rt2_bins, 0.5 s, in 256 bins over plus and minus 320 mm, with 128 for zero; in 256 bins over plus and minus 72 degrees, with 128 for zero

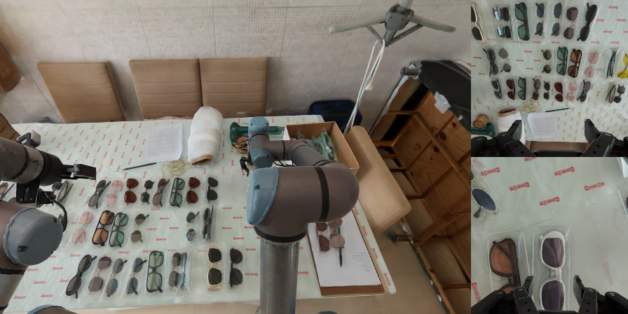R 637 -169 63, 0 0 -100, 35 94 0, 59. L 365 361 439, 48 -2 -87, -1 100 -3, 88. Camera -70 -62 989, 66 -2 -75, -4 -100 -1

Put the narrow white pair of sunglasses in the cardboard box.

0 128 128 117 128 128 128 95 128 128 128 128 128 128 0
